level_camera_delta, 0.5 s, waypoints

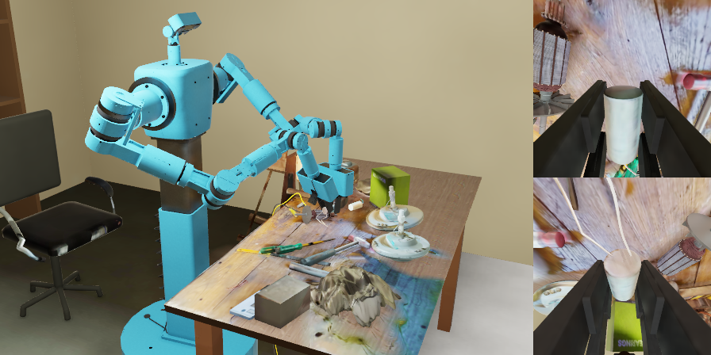R 214 764 1785, 35 90 27, -62 0 79, 25. L 241 778 1807, 0 100 -1, 64 -1 -77, 26. Camera 864, 0 34 94, 100 0 0

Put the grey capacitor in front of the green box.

R500500498501500500523 L500499500500500500492
